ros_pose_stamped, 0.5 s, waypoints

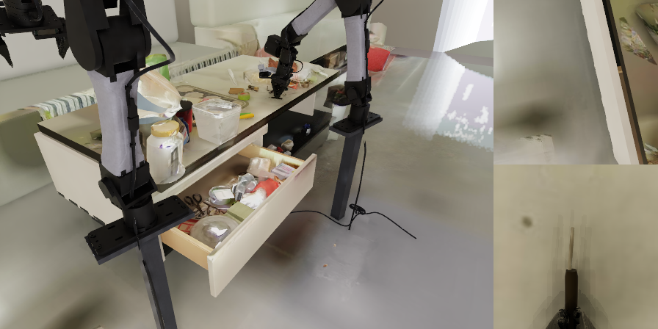R 347 -348 16, 18 9 -98, 45 -89 0, 5. L 278 451 304, 48 2 -88, 3 -100 -1, 94. Camera -516 546 458, 65 -55 -53, -65 -76 0
right_pose: {position: {x: 0.3467, y: -0.3479, z: 0.0157}, orientation: {x: -0.968, y: -0.229, z: -0.099, w: 0.023}}
right_gripper: {position: 0.0047}
left_pose: {position: {x: 0.2781, y: 0.4509, z: 0.3041}, orientation: {x: -0.969, y: -0.014, z: -0.246, w: 0.007}}
left_gripper: {position: 0.0940}

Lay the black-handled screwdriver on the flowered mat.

right_pose: {position: {x: 0.3467, y: -0.3479, z: 0.0977}, orientation: {x: -0.968, y: -0.228, z: -0.102, w: 0.023}}
right_gripper: {position: 0.0000}
left_pose: {position: {x: 0.2781, y: 0.4508, z: 0.3042}, orientation: {x: -0.969, y: -0.014, z: -0.246, w: 0.007}}
